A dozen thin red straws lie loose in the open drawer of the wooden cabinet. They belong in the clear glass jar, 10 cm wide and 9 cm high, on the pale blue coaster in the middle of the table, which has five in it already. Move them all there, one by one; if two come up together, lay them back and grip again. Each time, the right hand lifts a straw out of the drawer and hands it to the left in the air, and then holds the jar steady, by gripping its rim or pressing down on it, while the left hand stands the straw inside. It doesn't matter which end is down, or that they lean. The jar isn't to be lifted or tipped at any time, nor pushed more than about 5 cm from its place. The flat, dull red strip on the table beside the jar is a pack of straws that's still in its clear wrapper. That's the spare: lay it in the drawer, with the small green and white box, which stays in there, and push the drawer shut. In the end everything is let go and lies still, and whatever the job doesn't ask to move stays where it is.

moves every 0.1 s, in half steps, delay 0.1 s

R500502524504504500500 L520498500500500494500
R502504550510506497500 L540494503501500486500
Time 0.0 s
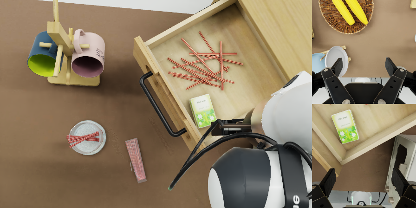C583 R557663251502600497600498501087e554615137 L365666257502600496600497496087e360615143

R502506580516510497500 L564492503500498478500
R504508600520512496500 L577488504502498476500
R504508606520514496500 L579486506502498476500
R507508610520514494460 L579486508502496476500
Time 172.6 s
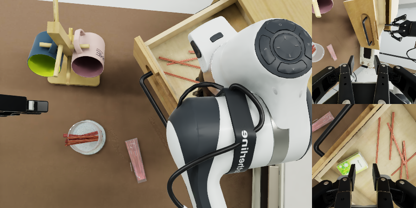C583 R537669275494600501525501597030e554627159 L457657262587549501549413501044e366617147

R508588548500500494500
R501566536
R498562526502502494500
R499554518502502494500
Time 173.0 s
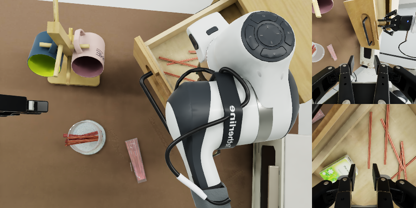C583 R539682282496600500525501597030e554631163 L457657262587549501549413501044e366617147

R501552514502502494500
R501550512
R503544510500502496500
R503538508
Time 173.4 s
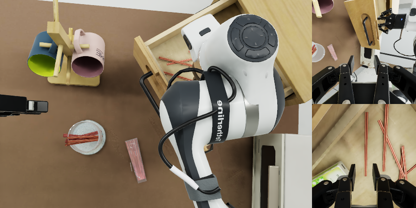C583 R539689283498600501526500597030e554631164 L457657262587550501550413501044e366617147

R502532506
R502528506
R502526506
R502526506
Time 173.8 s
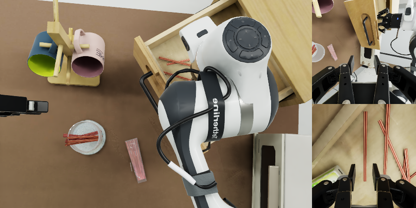C583 R539692283498600500526500596030e554632164 L457657262587550501550413501044e366617147

R502526506
R502520506
R502516506
R504510506
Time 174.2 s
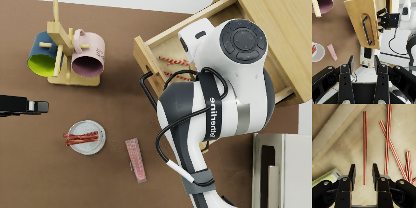C583 R538695284498600500526500596030e554632164 L457657262587550501550413500044e366617147

R504508506
R504508506
R502508504
R502508504
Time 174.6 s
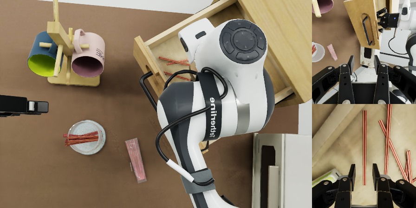C583 R539695284499600500527500596030e554632164 L457657262587550501550413500044e366617147

R500506502
hold
hold
hold
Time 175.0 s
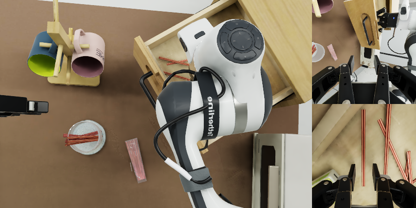C583 R539696284499600500527500596030e554632164 L457657262587550501550413500044e366617147

hold
R500506500
R500516500
R498524500
R500528500
R500520498500500500470
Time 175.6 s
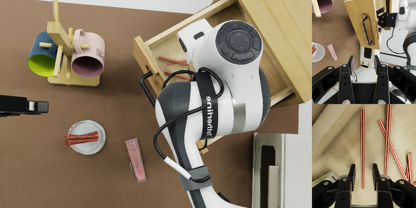C583 R539698284499600501527500596030e554632164 L457657262587550501550413500044e366617147

R500512498500500500470
R500500500
R500500500500500500517
R500500498500500500526
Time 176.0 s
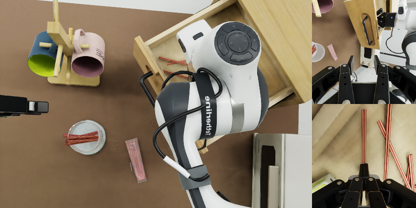C583 R539699285499600501527499596003e554632164 L457657262587550500550413500044e366617147

R500500498500500500526
R500500498500500500514
hold
hold
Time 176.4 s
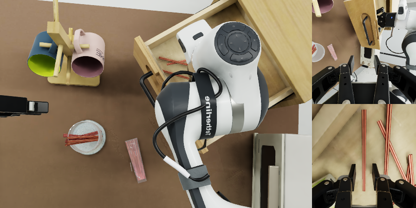C583 R539699285499600501527499596029e554632164 L457657261587550501550413500044e366616146

hold
R502504498498500500486
R502508496496502498486
R502508496496502498471
